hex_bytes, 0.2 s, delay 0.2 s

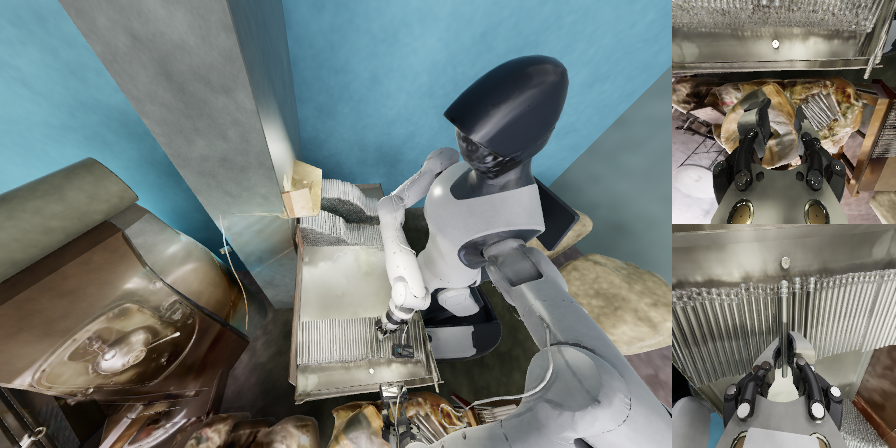R 170 882 182, -26 93 -28, -96 -26 2, 8. L 165 820 -49, -4 93 38, 100 0 9, 30. Camera 1009, 0 77 64, 100 1 0

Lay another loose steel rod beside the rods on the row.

7FF7F6831800800800FFF800800800800800800C11
